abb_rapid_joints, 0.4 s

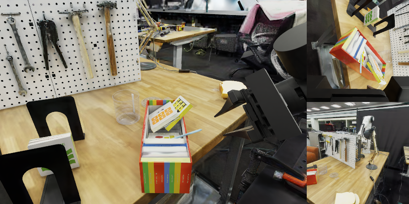R joints 48 78 27 11 15 -48, 273 189 138, 69 38 -61, 71 -18 68, 40. Camera 117 524 383, 66 -58 -48, -67 -74 -3
MoveAbsJ [47.7,77.8,26.9,11.4,14.9,-48.1], vmax, fine, tool0;
g_MoveTo 40.4;

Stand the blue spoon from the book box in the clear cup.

MoveAbsJ [48.2,76.8,26.5,13.0,15.5,-49.0], vmax, fine, tool0;
g_MoveTo 40.5;
